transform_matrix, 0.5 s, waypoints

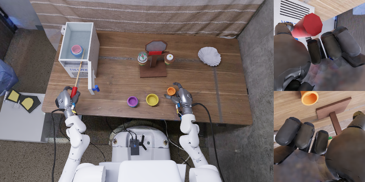R 483 -169 159, 46 54 -71, -77 64 0, 82, tips -61 -118 234, -63 -214 234, -22 -142 136, 2 -144 130, 17 -149 127. L 466 432 178, 59 -13 -80, 39 91 14, 28, tips -72 152 214, -71 189 216, -40 149 120, -16 154 117, 1 158 112. Camera 50 49 1221, 38 0 -93, 2 -100 1
right matrix: -0.451 -0.768 0.456 0.483 -0.543 0.641 0.543 -0.169 -0.709 -0.002 -0.706 0.159; gripper: 0.082; thumb: -0.061 -0.118 0.234; index: -0.063 -0.214 0.234; middle: -0.022 -0.142 0.136; ring: 0.002 -0.144 0.130; little: 0.017 -0.149 0.127
left matrix: -0.711 0.386 0.588 0.466 0.392 0.912 -0.125 0.432 -0.584 0.141 -0.799 0.178; gripper: 0.028; thumb: -0.072 0.152 0.214; index: -0.071 0.189 0.216; middle: -0.040 0.149 0.120; ring: -0.016 0.154 0.117; little: 0.001 0.158 0.112

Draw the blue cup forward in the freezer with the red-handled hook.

right matrix: -0.451 -0.766 0.457 0.483 -0.541 0.642 0.543 -0.169 -0.710 -0.003 -0.704 0.159; gripper: 0.085; index: -0.063 -0.213 0.234
left matrix: -0.714 0.383 0.586 0.416 0.390 0.913 -0.121 0.426 -0.581 0.142 -0.801 0.177; gripper: 0.015; thumb: -0.072 0.151 0.214; index: -0.072 0.190 0.216
